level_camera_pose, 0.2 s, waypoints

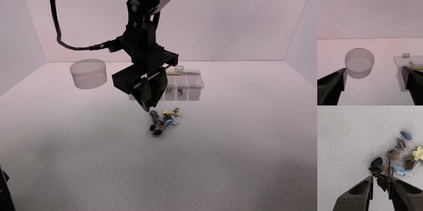R -20 247 352, 1 100 8, 66 -6 75, 16. L -254 1 373, 13 42 90, 99 -10 -10, 69. Camera 337, -1 59 81, 100 1 0
R495562338501600508566494575016 L437500343513542590599490490069

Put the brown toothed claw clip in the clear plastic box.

R492563348504599513553487584010 L437500343513542590599491490069
